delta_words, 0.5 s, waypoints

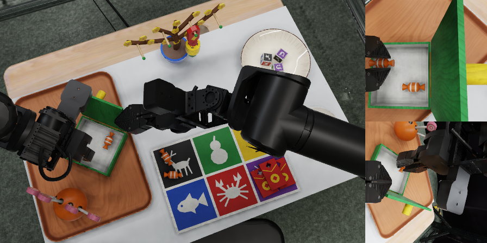R -128 741 203, -79 62 1, 1 0 100, 0. L -242 828 152, -11 99 3, 92 11 -38, 17. Camera 877, 0 96 26, 100 0 0

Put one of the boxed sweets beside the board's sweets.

R right 0 tipaway 0 L right 36 up 25 near 9 tipaway 3 cw 17 tipleft 2 close 17
